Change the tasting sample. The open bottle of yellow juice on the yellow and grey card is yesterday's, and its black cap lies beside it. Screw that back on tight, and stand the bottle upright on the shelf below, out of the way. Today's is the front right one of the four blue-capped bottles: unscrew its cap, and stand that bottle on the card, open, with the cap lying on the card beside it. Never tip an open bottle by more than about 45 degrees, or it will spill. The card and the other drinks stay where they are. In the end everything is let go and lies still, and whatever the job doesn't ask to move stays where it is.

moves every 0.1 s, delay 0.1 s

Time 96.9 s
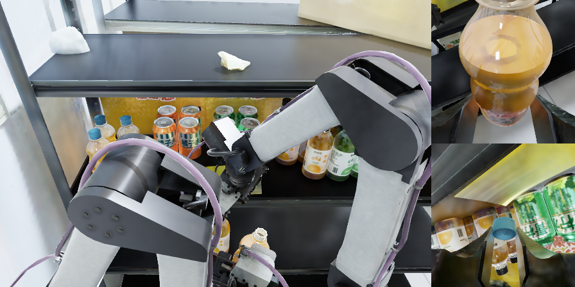C535 R522628400512578562421470553027 L515643342535519592590518461061

R499511498
R497507499
R496506500
R496508499
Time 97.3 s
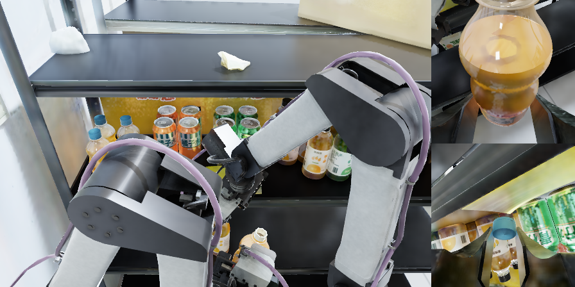C535 R523632400512578561420471553027 L515643342535519592590518461061

R497510498
R497509498
R498506499
R498503499
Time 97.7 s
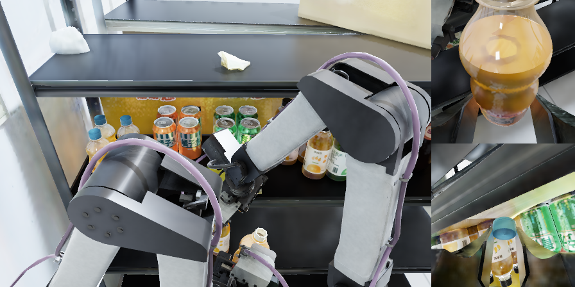C535 R523635399512578561420471553027 L515643342535519592590518461061

R497501499
R497500499
R498500499
R498501499
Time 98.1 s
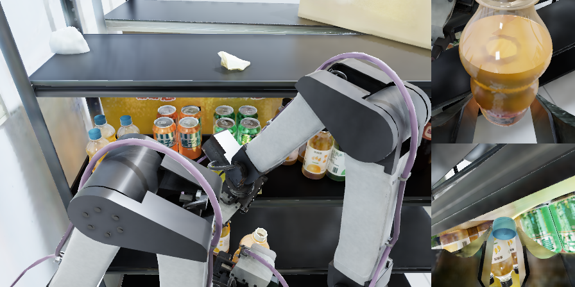C535 R523635400512578562421470553027 L515643342535519592590518461061

R498501499
R498500499
R498500499
hold
